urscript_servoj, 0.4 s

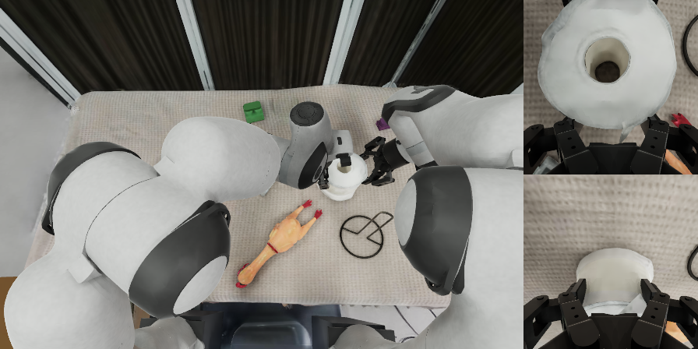R joints 12 21 -25 -130 50 128 -10, 492 -276 77, -2 49 -87, -100 -7 -2, 63. L joints -27 29 -12 -119 -14 157 15, 479 -160 71, 2 -26 -97, -100 -9 0, 63. Camera 118 -14 888, 40 4 -92, 4 -100 -3
servoj([0.2098, 0.3695, -0.4367, -2.2621, 0.8694, 2.2295, -0.1808]) # right
rq_move(67) # right
servoj([-0.4752, 0.5067, -0.2094, -2.0710, -0.2437, 2.7349, 0.2656]) # left
rq_move(66) # left

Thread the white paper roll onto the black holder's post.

servoj([0.2435, 0.2239, -0.4809, -2.2815, 0.7372, 2.1539, -0.0512]) # right
rq_move(66) # right
servoj([-0.4956, 0.4039, -0.2009, -2.0397, -0.2225, 2.6001, 0.2143]) # left
rq_move(67) # left
